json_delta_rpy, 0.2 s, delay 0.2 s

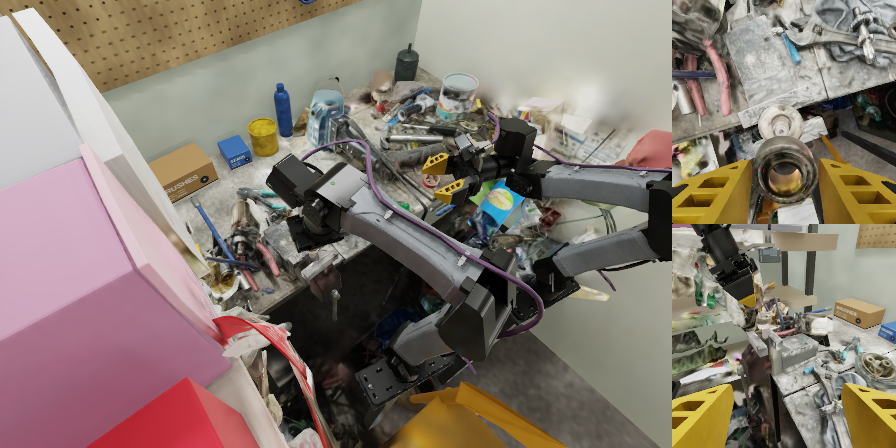R 273 -8 251, 25 96 -9, 97 -25 -2, 65. L 270 284 232, 39 -4 -92, -10 -100 0, 37. Camera -105 425 827, 52 -27 -81, -45 -89 0

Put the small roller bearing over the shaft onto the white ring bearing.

{"left": {"position": {"x": -0.6, "y": -0.5, "z": -5.3}, "rotation": {"roll": -0.1, "pitch": 0.2, "yaw": 0.0}, "grip": 0.35}}
